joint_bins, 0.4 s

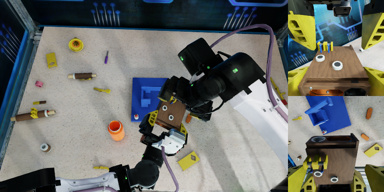R joints 37 102 109 -82 -10 58, 284 -60 239, 10 31 -95, -33 -89 -32, 88. L joints -72 93 36 59 -52 20, 248 -31 211, 94 -34 0, -32 -89 -33, 76. Camera 34 34 826, 43 1 -90, 4 -100 1

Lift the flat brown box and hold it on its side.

130 127 120 137 130 130 242 128 128 128 127 128 128 95
